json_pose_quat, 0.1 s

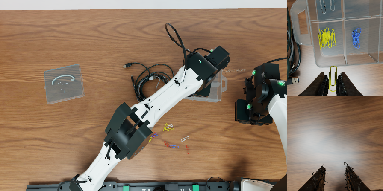R 236 -274 111, -2 0 -100, -14 -99 0, 17. L 347 -110 100, 18 -5 -98, -21 -98 2, 7. Camera 41 30 897, 34 3 -94, 1 -100 -3
{"right": {"position": [0.236, -0.274, 0.111], "rotation": [0.001, -0.998, 0.068, 0.009], "gripper": 0.017}, "left": {"position": [0.347, -0.110, 0.100], "rotation": [0.017, 0.990, -0.103, 0.092], "gripper": 0.007}}

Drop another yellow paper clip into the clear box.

{"right": {"gripper": 0.018}, "left": {"position": [0.352, -0.110, 0.082], "rotation": [0.004, 0.993, -0.067, 0.096], "gripper": 0.000}}
